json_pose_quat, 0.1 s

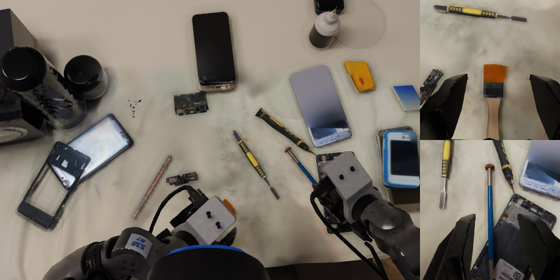R 207 -188 69, 51 37 -78, 58 -82 -1, 37. L 151 -9 63, 43 -51 -75, -76 -65 0, 57. Camera 107 7 958, 19 0 -98, -2 -100 0
{"right": {"position": [0.207, -0.188, 0.069], "rotation": [0.104, -0.900, -0.284, -0.315], "gripper": 0.037}, "left": {"position": [0.151, -0.009, 0.063], "rotation": [0.149, 0.849, -0.390, 0.323], "gripper": 0.057}}

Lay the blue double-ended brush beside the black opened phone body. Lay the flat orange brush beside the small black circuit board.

{"done": true}
